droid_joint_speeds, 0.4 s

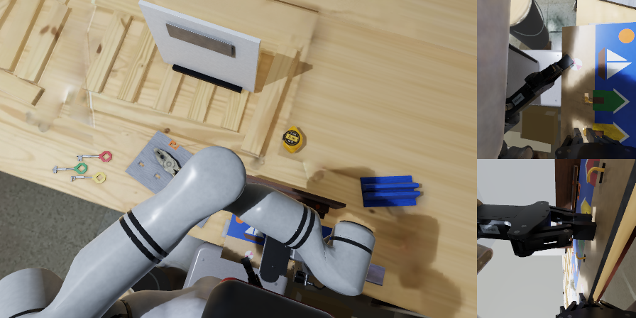R joints -47 123 -133 -47 -33 -79 88, 111 12 27, 74 68 1, 2 0 -100, 5. L joints -108 -115 144 68 83 76 -11, 146 -101 42, -15 -1 -99, 99 7 -15, 15. Camera 173 51 794, 21 7 -97, 32 -95 0

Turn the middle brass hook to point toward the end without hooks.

[0.00, 0.00, 0.00, 0.00, 0.00, 0.00, 0.00, 1.00, -0.05, 0.09, -0.07, 0.03, -0.06, 0.08, 0.00, 0.75]
